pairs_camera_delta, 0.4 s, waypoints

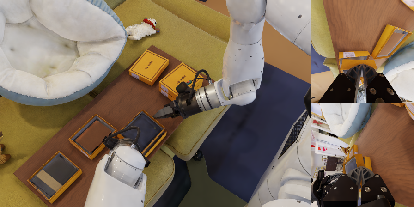R 6 48 1053, -89 32 31, 38 17 91, 0. L -84 128 976, -5 -9 100, -86 -51 -9, 0. Camera 974, 0 -55 -83

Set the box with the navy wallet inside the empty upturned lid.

R: position x=+1 y=+2 z=-6 rotation rx=+4.8 ry=+3.1 rz=-2.4 | L: position x=+8 y=+6 z=+8 rotation rx=+5.5 ry=+3.9 rz=-2.2
